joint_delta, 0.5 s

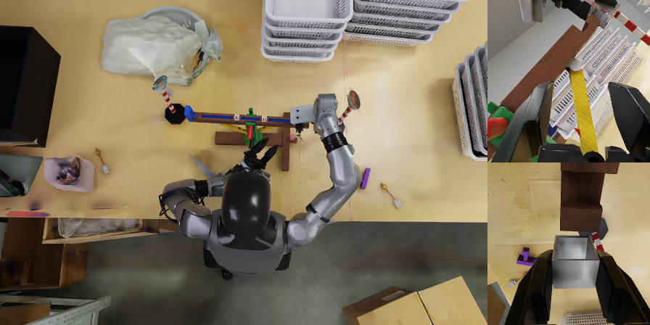R joints -129 -60 106 24 27 22 92, 332 -184 237, 1 -7 -100, 100 4 1, 30. L joints -43 40 -72 -21 17 13 43, 271 -45 189, 70 -61 36, -15 -62 -77, 46. Camera -48 9 1340, 21 2 -98, 10 -100 0

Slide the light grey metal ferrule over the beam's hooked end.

R455521575497559504467470 L495495499500507493502501
